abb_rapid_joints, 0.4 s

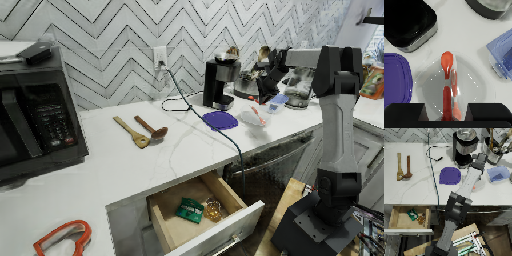R joints -26 124 113 -47 -5 -9, 466 -215 114, 52 -15 -84, -26 -97 1, 13. Camera -73 503 474, 72 -44 -53, -49 -87 5
MoveAbsJ [-25.6,124.1,113.3,-46.9,-5.2,-9.4], vmax, fine, tool0;
g_MoveTo 13.0;

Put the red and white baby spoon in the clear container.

MoveAbsJ [-25.2,126.0,114.4,-47.5,-4.4,-8.7], vmax, fine, tool0;
g_MoveTo 0.0;
